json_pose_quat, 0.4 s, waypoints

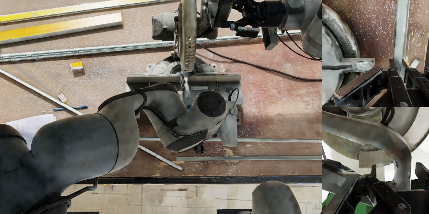R 588 -195 419, 1 100 0, -100 1 0, 65. L 297 -133 141, 4 -1 -100, -100 3 -4, 12. Camera 29 -13 1097, 38 0 -93, -2 -100 0
{"right": {"position": [0.588, -0.195, 0.419], "rotation": [0.502, -0.498, 0.504, 0.496], "gripper": 0.065}, "left": {"position": [0.297, -0.133, 0.141], "rotation": [0.010, -0.696, 0.717, -0.016], "gripper": 0.012}}

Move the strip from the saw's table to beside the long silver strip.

{"right": {"gripper": 0.064}, "left": {"position": [0.298, -0.330, 0.119], "rotation": [-0.007, -0.706, 0.708, -0.005], "gripper": 0.000}}
